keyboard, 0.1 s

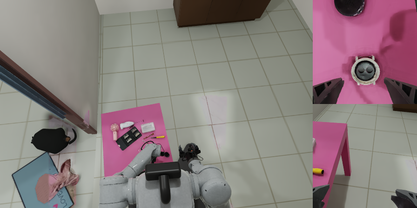R 198 1331 247, -17 59 79, 98 0 21, 79. L -42 1457 199, 0 100 1, -10 1 -99, 49. Camera 1504, -1 92 40, 100 2 0

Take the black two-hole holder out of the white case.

L> f2 x15
